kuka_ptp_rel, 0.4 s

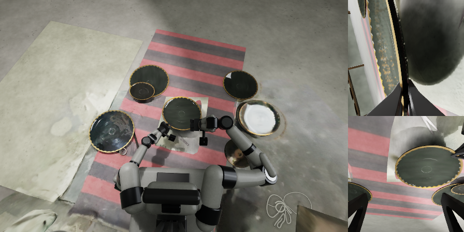R joints -25 64 -15 -138 -31 -48 -91, 395 -156 367, 30 -1 -95, -1 100 -1, 89. L joints 5 24 -21 -98 -78 -18 -20, 503 32 116, 66 -55 -52, -40 33 -85, 6. Camera -25 -8 1389, 43 1 -90, 3 -100 0

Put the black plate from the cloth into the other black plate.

L: PTP_REL {A1 -0.06, A2 0.00, A3 -0.07, A4 0.13, A5 0.01, A6 0.02, A7 0.09}
L: GRIP(0.0)
